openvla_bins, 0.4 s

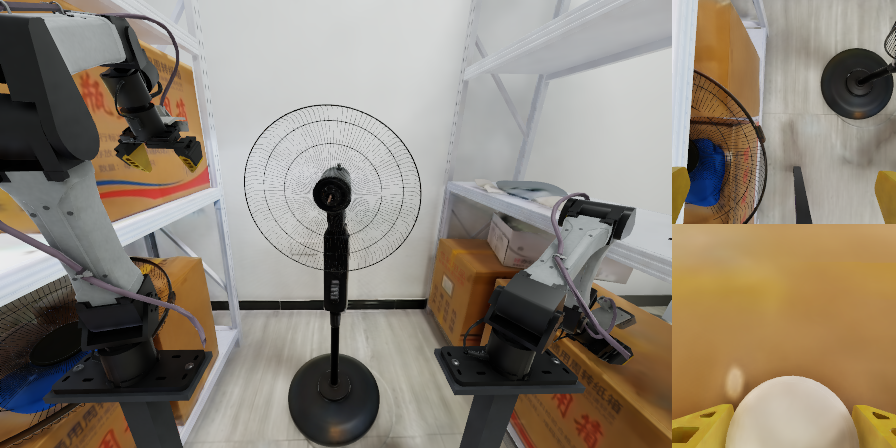R 733 326 654, 86 49 16, 1 30 -95, 56. L -383 -132 560, -3 68 73, 100 1 4, 94. Camera 1127, 2 -95 -32

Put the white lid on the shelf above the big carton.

128 129 128 128 128 129 138 128 128 128 128 128 128 255
